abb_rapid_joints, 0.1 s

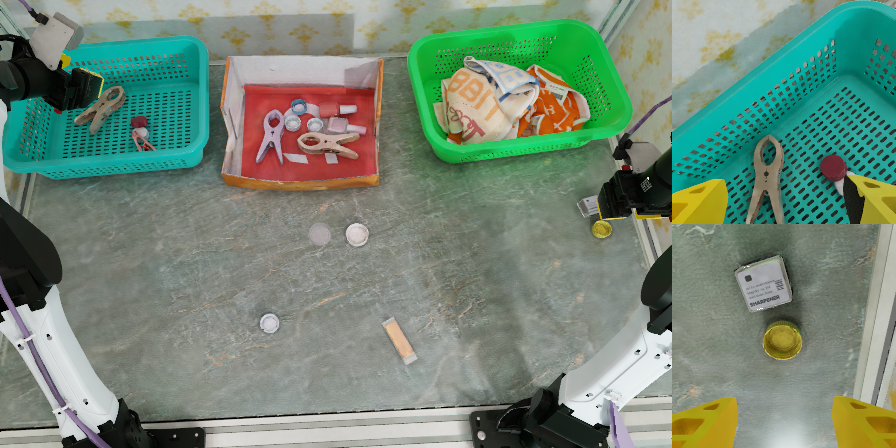R joints -31 114 92 -68 0 -28, 325 -495 84, -1 1 -100, -4 -100 -1, 48. L joints 21 136 131 -45 30 43, 597 401 179, 68 -31 -67, -54 -82 -17, 58. Camera 1 -2 858, 39 -1 -92, -6 -100 -1
T_ROB_R: MoveAbsJ [-31.0,114.4,92.1,-68.0,-0.3,-28.1], vmax, fine, tool0;
T_ROB_R: g_MoveTo 47.8;
T_ROB_L: MoveAbsJ [20.6,136.0,130.9,-44.8,29.8,43.4], vmax, fine, tool0;
T_ROB_L: g_MoveTo 58.1;

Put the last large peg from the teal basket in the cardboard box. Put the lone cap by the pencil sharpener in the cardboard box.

T_ROB_R: g_MoveTo 48.3;
T_ROB_L: MoveAbsJ [22.1,139.0,131.6,-40.0,29.6,41.3], vmax, fine, tool0;
T_ROB_L: g_MoveTo 59.0;
